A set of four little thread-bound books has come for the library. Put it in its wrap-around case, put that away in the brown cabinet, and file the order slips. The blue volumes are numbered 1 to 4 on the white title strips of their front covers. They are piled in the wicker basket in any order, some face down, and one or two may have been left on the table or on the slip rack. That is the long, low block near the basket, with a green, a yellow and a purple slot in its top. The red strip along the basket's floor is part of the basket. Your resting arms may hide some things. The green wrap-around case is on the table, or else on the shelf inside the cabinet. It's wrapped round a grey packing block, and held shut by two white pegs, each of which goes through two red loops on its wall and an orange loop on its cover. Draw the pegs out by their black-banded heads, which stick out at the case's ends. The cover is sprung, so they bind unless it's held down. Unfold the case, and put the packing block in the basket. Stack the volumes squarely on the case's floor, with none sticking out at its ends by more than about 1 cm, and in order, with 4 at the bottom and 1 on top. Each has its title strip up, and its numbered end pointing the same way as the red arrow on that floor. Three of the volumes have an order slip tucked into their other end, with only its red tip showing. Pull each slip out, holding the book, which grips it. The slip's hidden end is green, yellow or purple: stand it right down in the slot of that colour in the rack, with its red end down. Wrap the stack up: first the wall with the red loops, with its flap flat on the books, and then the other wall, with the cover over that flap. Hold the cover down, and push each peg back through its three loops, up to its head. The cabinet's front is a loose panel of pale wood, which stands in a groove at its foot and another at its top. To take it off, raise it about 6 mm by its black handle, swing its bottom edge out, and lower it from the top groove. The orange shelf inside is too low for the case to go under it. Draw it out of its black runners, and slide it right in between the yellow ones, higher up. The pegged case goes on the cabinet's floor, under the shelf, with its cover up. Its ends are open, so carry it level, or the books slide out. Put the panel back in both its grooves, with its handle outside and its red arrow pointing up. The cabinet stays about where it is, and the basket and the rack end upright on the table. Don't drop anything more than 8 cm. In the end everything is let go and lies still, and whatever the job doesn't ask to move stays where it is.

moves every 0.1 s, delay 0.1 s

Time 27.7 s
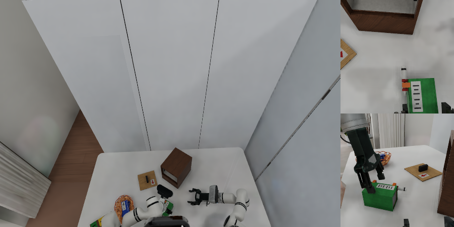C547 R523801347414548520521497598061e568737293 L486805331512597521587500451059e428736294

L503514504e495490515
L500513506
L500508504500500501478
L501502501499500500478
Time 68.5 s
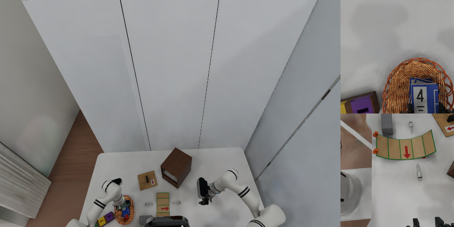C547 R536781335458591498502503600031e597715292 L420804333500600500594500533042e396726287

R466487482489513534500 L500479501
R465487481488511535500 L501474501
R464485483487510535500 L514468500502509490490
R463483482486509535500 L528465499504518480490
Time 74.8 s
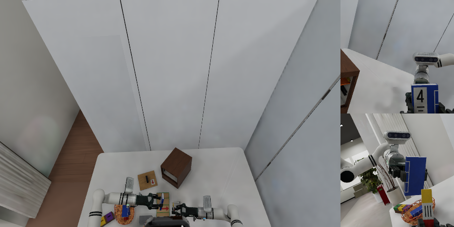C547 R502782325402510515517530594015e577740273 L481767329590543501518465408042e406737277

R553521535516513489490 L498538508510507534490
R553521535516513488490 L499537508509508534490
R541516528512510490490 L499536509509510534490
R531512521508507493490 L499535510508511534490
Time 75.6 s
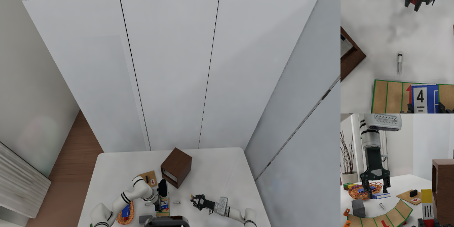C547 R526792341410521539539500592015e582737277 L479799333514599499508498400042e423728303

L504528504502507516490
L506522502501503505490
L502513501
L501504500e499496503
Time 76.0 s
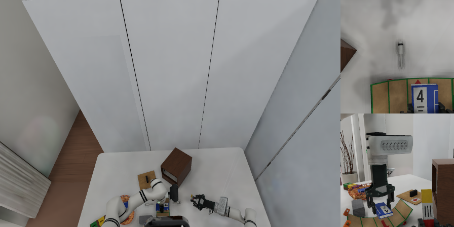C547 R526792341410521539539500592015e582737277 L480808334500600500503500400042e434725308

Le498495504
L500499502
L501499502
hold
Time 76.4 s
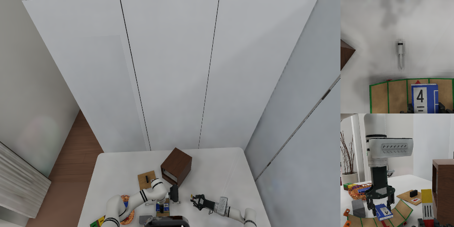C547 R526792341410521539539500592015e582737277 L480808334500600500503500400042e435725308

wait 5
L499514500500500501490
L499527500501499502490
L500524499
L502516498
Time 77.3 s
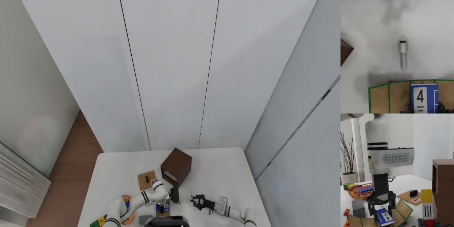C547 R526792341410521539539500592015e582737278 L480815335498600501503501400042e436726307

L501508499e499496504
L500503499e498495505
hold
hold
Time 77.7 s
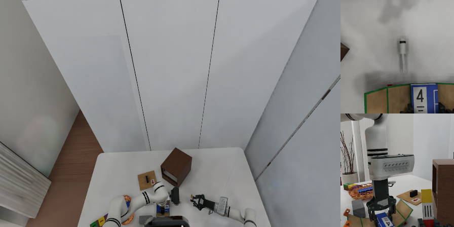C547 R526792341410521539539500592015e582737278 L480817335498600501503501400042e437725308

hold
L499500499500500500516
L499500499500500500516
L500500500500500500513
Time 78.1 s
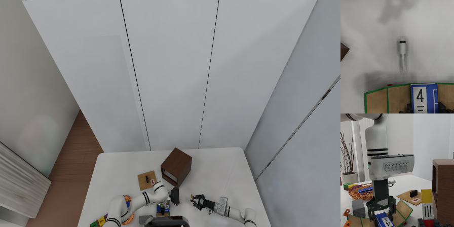C547 R526792341410521539539500592015e582737278 L480817334498600501503501400054e437725308

hold
hold
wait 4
L500497500
L500494500
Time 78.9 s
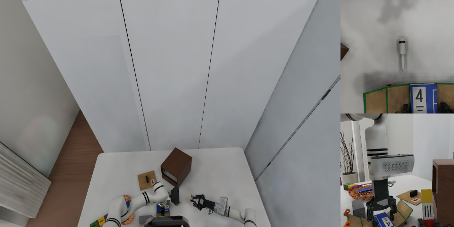C547 R526792341410521539539500592015e582737278 L480817334498600501503501400056e436725308

L500491500
L501491501
R488500500 L501482500e494487511
R476500499 L502473500e492483514
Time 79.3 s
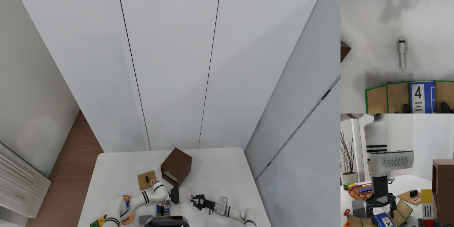C547 R524791341410520539539499592015e581738275 L480813334498600500504501400056e435723309

R458502497 L494458505497487499464
R447503497 L486447507494474498464
R441502497 L478445510491463498475
R442502497 L474448509489456498493
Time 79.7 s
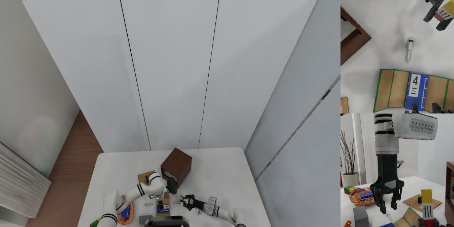C547 R504791340410521538539499592015e574742268 L476794336502600492537492408022e430715315

R441501498 L471449510488454501500
R441501499 L472449509486455502500
R441500499 L479459508489465502500
R441500499 L484469506492474502500
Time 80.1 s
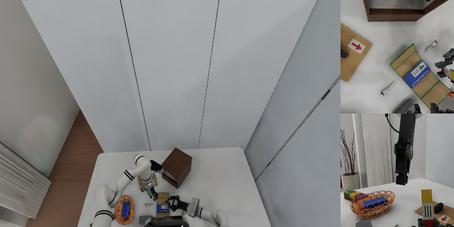C547 R481792339410521538539499592015e563745264 L465775339510597478585480450021e425707318

R453499499 L493483503496487501500
R464499500e491501504 L498493502
R483500501e503500505 L503505499
R497500503 L504513498
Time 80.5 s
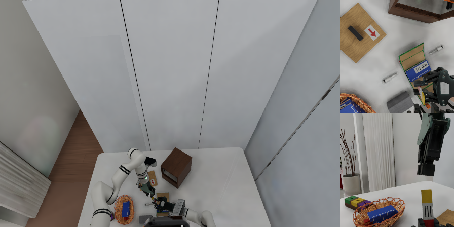C547 R464791338409520538538500592015e557746265 L464771340512596476590479461021e424705319

R504503503 L504517498
R502502501 L504517498
R501502500e512498504 L504517498
R501501500e514498506 L504518497
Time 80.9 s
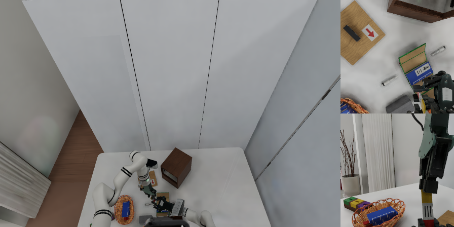C547 R465791338410520538539500592015e558746266 L465778340512596476590479461021e425707318

R504502503 L502511498500501499479
R502501501 L501504499499501499479
R498500497 L500500500500500500489
R499500498
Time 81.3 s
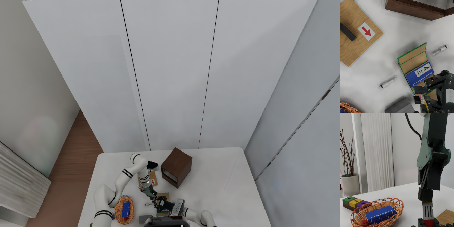C547 R466792339410521539540500592015e560746267 L466781339512596475589478461002e425709318

hold
L501500502
hold
hold
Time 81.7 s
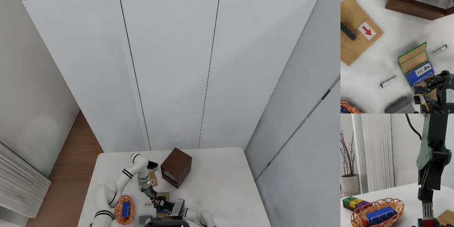C547 R466792339410521539540500592015e561746267 L466781339512596475589479461002e425709318

hold
hold
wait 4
R499500499500500500516
R499500499500500500516
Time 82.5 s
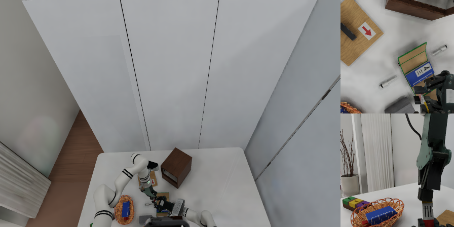C547 R466792339410521539540500592017e561745267 L466781339512596475590479461002e425709318

R500500499499500500512
L500499498
R501500502 L500499498
L500499498
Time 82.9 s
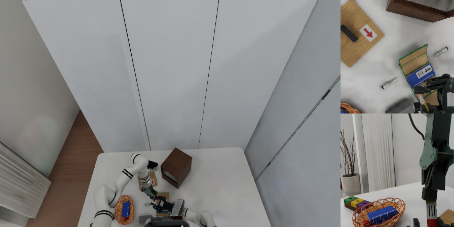C547 R466792339410521538539500592029e561745267 L466781340512596476590479461002e425709318

L500500498
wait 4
R505498498
R510497496
R513499494
R513500493
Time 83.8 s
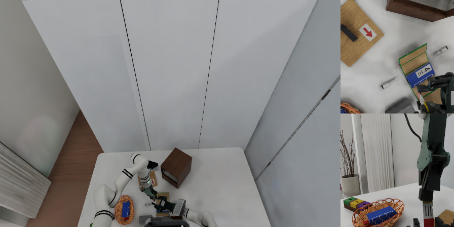C547 R469791338410521539540500592029e564745266 L466781339512596476590479461002e424709317

R522498495e522494497 L487501496500503500499
R532497497e529492498 L474502492501505501499
R553494501 L452504487503508503499
R566492498 L439505483504511504499
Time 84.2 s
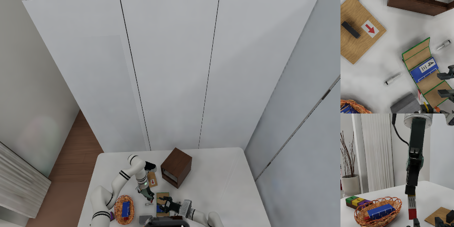C547 R480788337410520539540501592029e573742264 L457781336509597478586481452002e417711314

R559494498 L431506481503511505499
R544496496 L431505481503511504499
R521497496 L432505481503512504499
R508501498 L432505480503511505499
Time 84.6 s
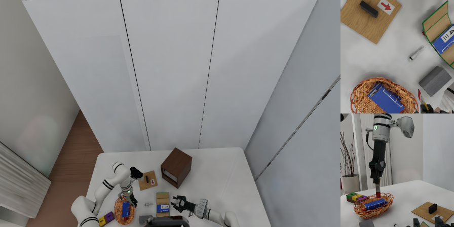C547 R499785337410521539540500592029e582738262 L430783329500598482576488436002e399712303

R500501498 L433505480503511505499
R500501498 L432505481503511505499e460487460
L431505481503511505499e464485457
L432504480503511505499
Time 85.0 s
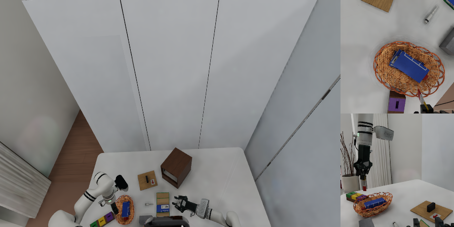C547 R499785337410521539540500592029e583738262 L405785321492599487562495422002e384709289

L439509482502509505499
L447514484502508504499
L470522491501504502499
L487527495
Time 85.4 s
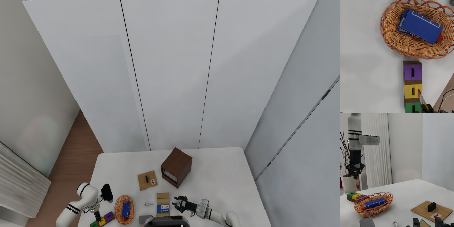C547 R499786336410521539540500592029e583738262 L384791315485598491553500415002e377707276

L500518501
L500506500e503508498
Le502505498
hold
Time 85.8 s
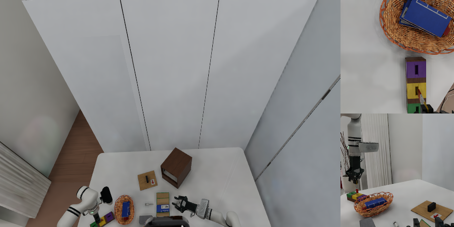C547 R499786336410521539540500592029e583738262 L385795315486599491552500415002e378709274

hold
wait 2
L499502500
L498505500
L499506500
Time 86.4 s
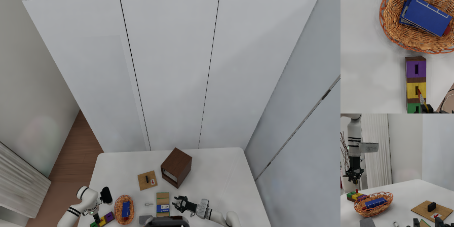C547 R499786336410521539540500592029e583738262 L384796316486599491552500415002e378710274

L500506500
L500506500
L500506500
L501506500
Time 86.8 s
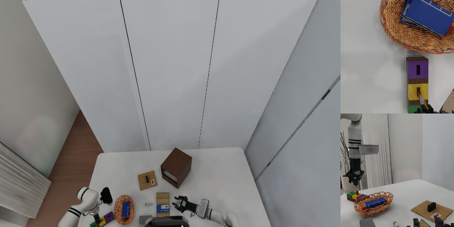C547 R499786336410521539540500592029e583738262 L384798316486599491553500415002e378711274

L501506499
L500506499
L500507499
L501507500
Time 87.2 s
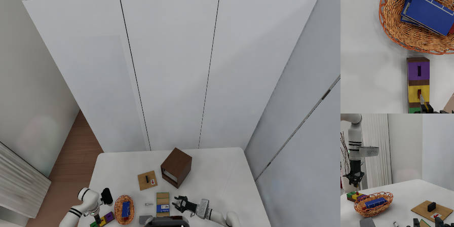C547 R499786336410521539540500592029e583738262 L384800316485599491553500415002e379712274

L501506500
L500506500
L500506500
L501506499
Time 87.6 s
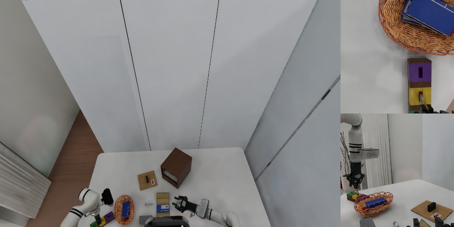C547 R499786336410521539540500592029e583738262 L384803316486599491553500415002e380713274

L501506500
L501507500
L500506500
L501504500500500500514
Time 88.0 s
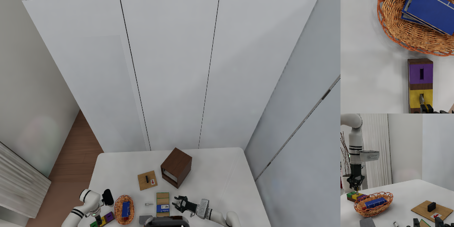C547 R499786336410521539540500592029e583738262 L384805316486599491553500415002e380714274

L500502500500500500514
L501501500500500500512
L500500499
hold
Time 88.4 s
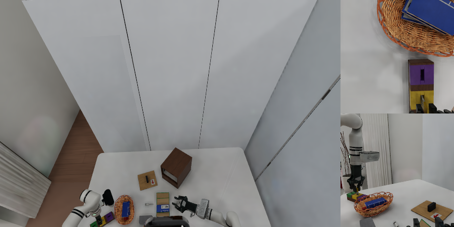C547 R499786336410521539540500592029e583738262 L384806316485599491553500415015e380714274

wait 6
L500495500
L500491500
L500489501
L500488501
